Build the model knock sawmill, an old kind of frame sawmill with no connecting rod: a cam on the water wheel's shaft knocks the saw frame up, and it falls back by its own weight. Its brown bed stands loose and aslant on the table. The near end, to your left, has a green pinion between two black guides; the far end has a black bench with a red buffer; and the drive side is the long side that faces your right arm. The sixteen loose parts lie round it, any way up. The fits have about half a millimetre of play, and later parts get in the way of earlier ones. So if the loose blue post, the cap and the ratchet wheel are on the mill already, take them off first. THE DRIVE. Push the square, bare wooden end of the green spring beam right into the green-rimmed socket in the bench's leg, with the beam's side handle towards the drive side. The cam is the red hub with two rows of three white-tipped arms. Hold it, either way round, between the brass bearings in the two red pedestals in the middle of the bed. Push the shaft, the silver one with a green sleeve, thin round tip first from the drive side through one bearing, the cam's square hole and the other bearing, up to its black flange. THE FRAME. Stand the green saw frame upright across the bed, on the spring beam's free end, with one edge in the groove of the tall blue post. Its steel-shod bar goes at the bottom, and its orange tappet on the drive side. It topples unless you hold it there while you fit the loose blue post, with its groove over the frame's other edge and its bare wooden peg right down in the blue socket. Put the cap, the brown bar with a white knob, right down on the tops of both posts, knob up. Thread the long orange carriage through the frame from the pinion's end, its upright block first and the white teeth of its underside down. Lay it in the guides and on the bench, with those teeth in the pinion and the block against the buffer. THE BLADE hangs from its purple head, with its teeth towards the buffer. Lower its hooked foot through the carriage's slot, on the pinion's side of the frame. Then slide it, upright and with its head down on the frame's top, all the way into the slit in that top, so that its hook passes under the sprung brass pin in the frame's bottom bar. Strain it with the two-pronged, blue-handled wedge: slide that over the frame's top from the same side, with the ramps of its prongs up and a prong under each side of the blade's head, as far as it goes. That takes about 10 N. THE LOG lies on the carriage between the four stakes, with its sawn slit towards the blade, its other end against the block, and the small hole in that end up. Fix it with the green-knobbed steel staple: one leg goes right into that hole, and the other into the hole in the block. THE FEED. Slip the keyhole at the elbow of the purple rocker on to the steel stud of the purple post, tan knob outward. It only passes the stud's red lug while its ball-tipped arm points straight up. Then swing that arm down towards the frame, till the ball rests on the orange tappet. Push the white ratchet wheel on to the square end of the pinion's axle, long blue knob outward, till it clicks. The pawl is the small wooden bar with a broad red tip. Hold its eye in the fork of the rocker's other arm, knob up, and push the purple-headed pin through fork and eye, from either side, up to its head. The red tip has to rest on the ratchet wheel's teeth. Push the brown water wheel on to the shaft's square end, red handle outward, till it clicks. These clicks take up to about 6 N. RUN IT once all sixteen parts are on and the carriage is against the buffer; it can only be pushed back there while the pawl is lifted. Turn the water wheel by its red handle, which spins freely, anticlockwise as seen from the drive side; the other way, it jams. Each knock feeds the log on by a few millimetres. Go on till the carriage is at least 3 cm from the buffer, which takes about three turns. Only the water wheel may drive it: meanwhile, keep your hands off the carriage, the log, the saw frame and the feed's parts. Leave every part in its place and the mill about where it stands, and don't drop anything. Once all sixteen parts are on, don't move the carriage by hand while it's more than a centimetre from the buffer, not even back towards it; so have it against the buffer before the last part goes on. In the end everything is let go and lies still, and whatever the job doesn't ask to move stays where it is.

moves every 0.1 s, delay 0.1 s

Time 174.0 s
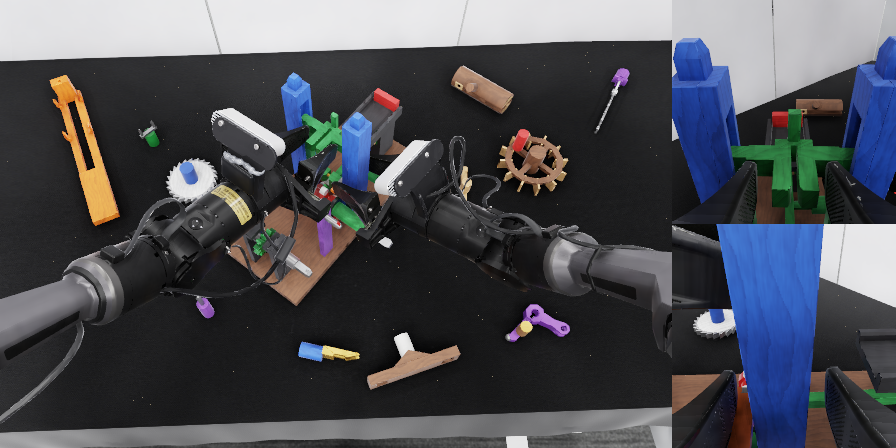C562 R503646341425525561563501578047 L496634345562526574577501436037

R517486485
R522484482
R526480484503502500500
R528475488503504498500
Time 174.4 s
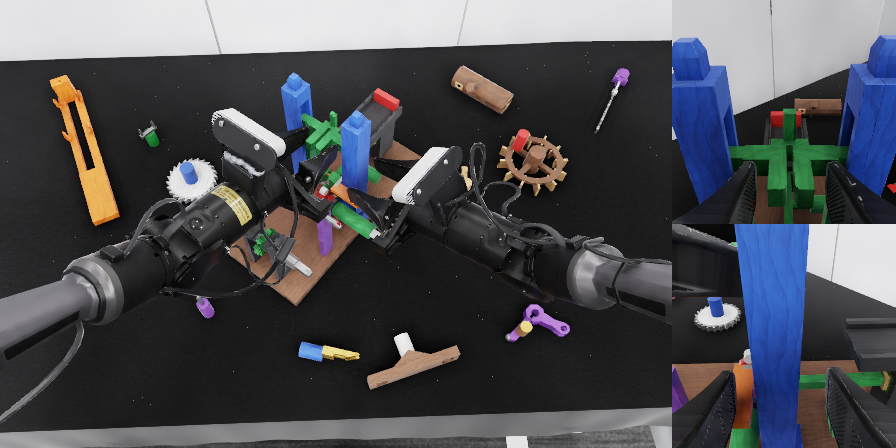C562 R510643337426525562564499577047 L496635345562526574576501436037

R525470502503509495500 L496498496
R522469515503514493500 L492497491
R522466517501516492500 L488496486
R525460514501517493500 L486498483
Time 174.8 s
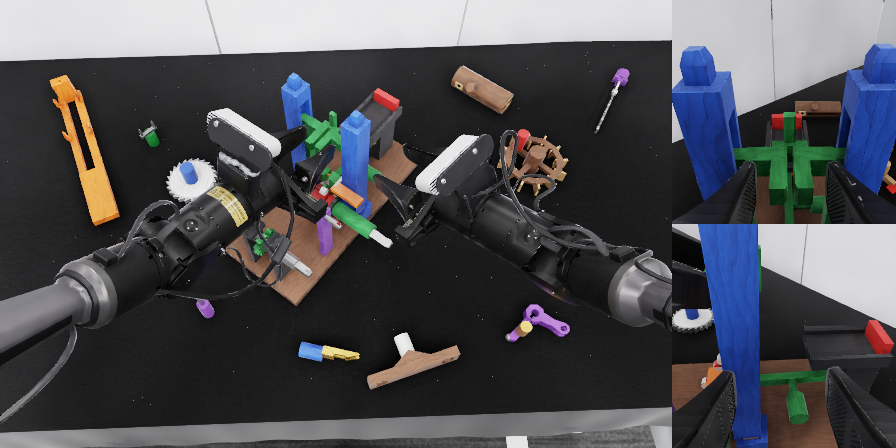C562 R517635340437529572573492568047 L494633343562525574577501436037

R520467507500512495500 L489500487
R521468498499511496500 L487500485
R523467491497511497500 L485499481498499501500
R524464489496511497500 L483499479
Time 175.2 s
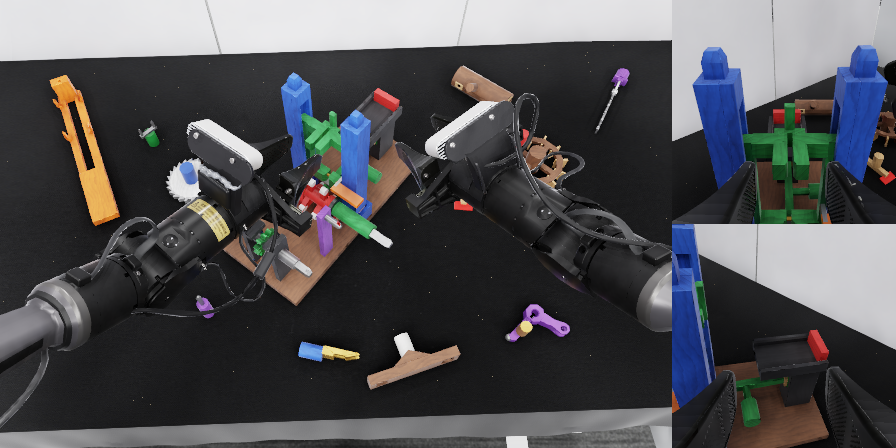C562 R524626341450534579581488557047 L490631338562525574576502436037

R525464483495510498500 L484502483494498500500
R525466477493509499500 L485505488490496499500
R524468473493508499500 L486507491488495500500
R520471468492505500500 L492509497486494500500
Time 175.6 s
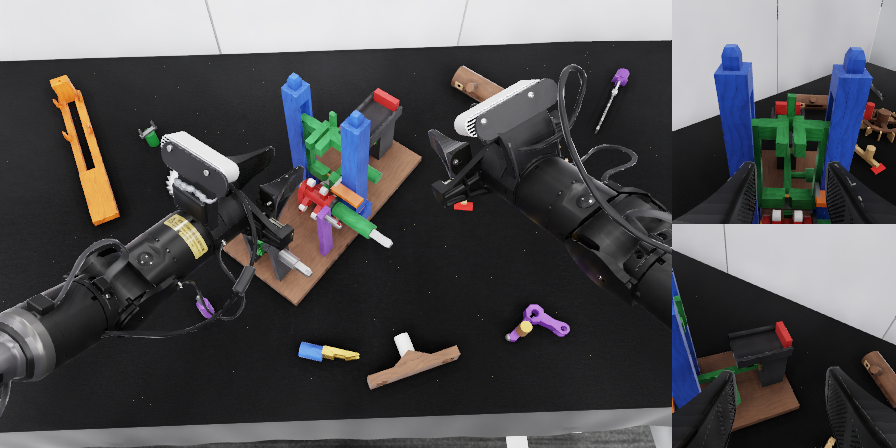C562 R532616336460542581587489548047 L485629333560529575579496438037

R517474464491503501500 L498510503485494499500
R515476462491502501500 L503509507485494498500
R512479459491499501500 L506509504484494498500
R511480458492498501500 L508513499482494498500
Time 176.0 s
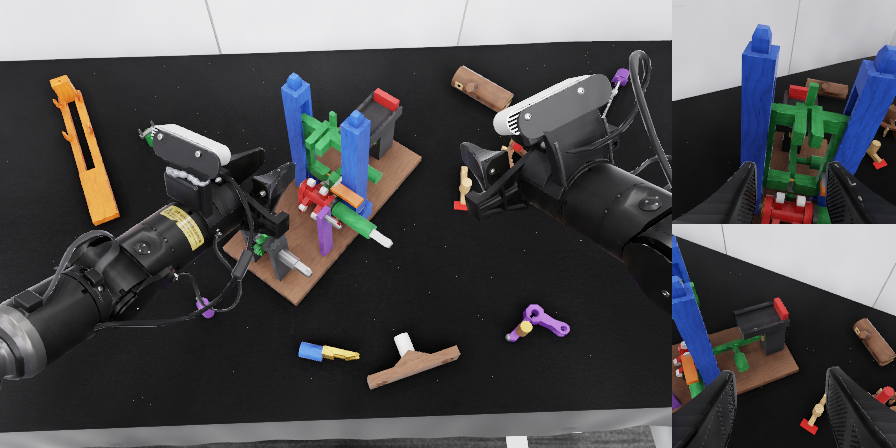C562 R538609324463552577588494546047 L484630335555538574583484446037

R509483461493497501500 L507514496483495499500
R508485461494496502500 L508515491481494499500
R507486460494495502500 L509515486479493498500
R506487464495495502500 L511515482477492497500
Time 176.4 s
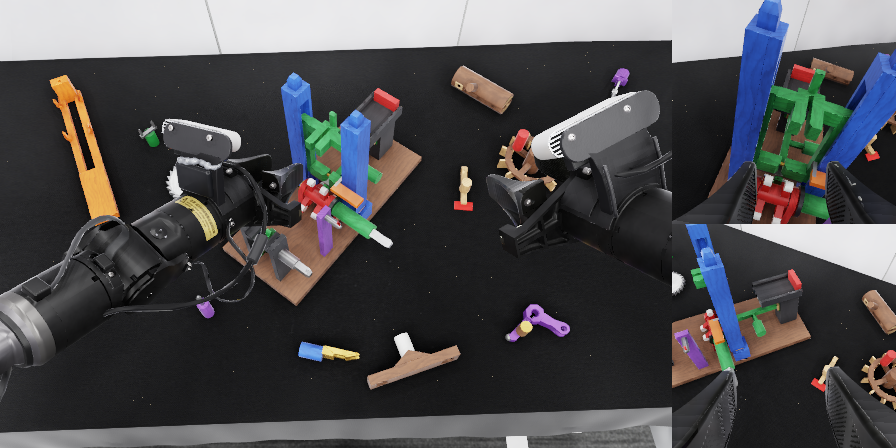C562 R541605312460558570587499550047 L486633333551550570586473456037

R505489469496496501500 L512515479476492497500
R503492481498498501500 L514515476476492498500
R502493490 L516516474476492499500
R502494496 L518517471475491499500
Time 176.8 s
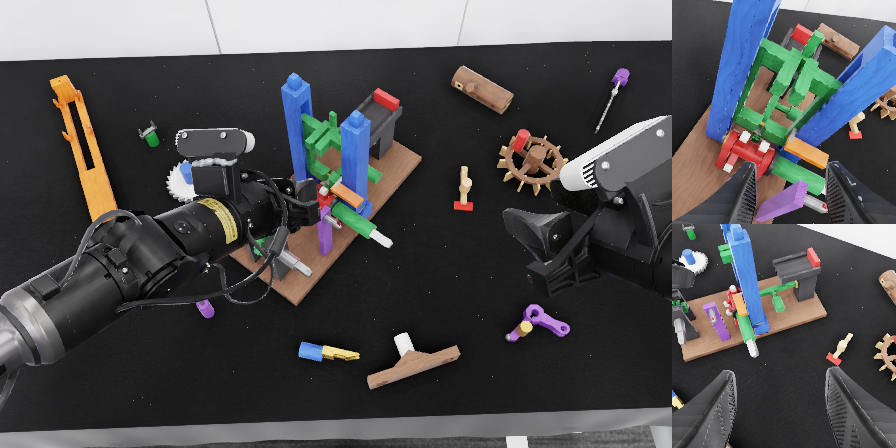C562 R542603305457562566585502553048 L491635327548563561588460473037

R502494498 L519517470475491499500
R502493498 L521518468475491500500
R501493498 L522519466475491501500
R501495498 L524522464475492502500
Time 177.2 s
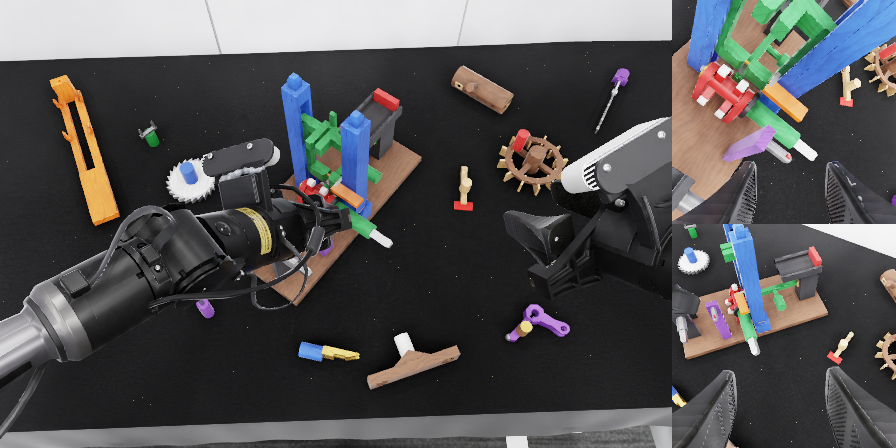C562 R542603305457562566585502553048 L497638319544574550588453491037

R501497499 L524524463476492503500
L517519472483495503500
L516521473484496504500
L519524471482496506500
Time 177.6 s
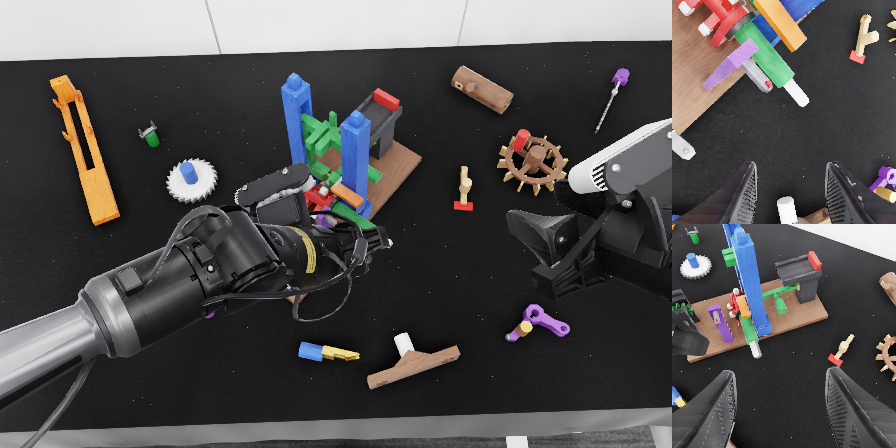C562 R542602304457561567585503553048 L505643309540584536588454510037

L517522474484497506500
L517525471484497506500
L517526470484497507500
L515524472486497507500
